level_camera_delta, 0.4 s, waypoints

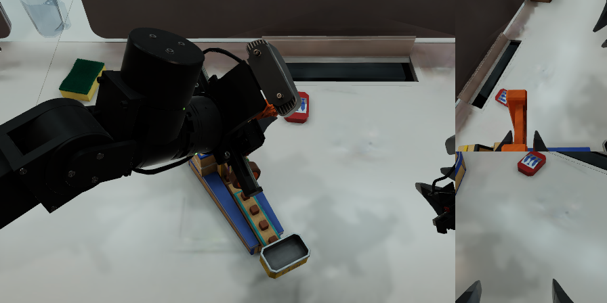R 307 531 317, -38 64 66, 86 -1 50, 51. L 44 381 319, 70 48 53, 41 35 -84, 15. Camera 719, 0 82 57, 100 0 0

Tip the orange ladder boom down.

R500500500500500500501 L508514485520498510499
